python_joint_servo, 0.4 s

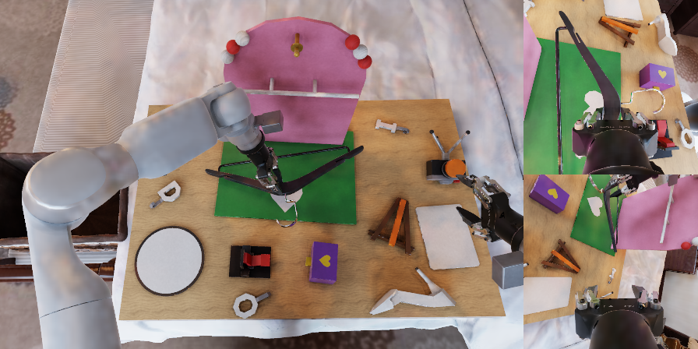R joints -71 9 56 124 -4 -7 -61, 482 -306 390, 68 24 -69, 63 28 72, 72. L joints 142 64 -88 -65 -63 27 62, 534 51 181, -19 -41 -89, -96 -8 25, 37. Camera 167 26 1077, 40 8 -91, 14 -99 -2
right.servo_j([-1.233, 0.158, 0.985, 2.162, -0.068, -0.128, -1.068])
right.gripper.move(0.072)
left.servo_j([2.471, 1.125, -1.528, -1.140, -1.095, 0.472, 1.084])
left.gripper.move(0.037)

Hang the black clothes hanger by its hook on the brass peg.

right.servo_j([-1.306, 0.378, 1.069, 2.284, -0.207, 0.016, -1.048])
right.gripper.move(0.044)
left.servo_j([2.415, 1.060, -1.503, -1.180, -1.256, 0.485, 1.148])
left.gripper.move(0.024)
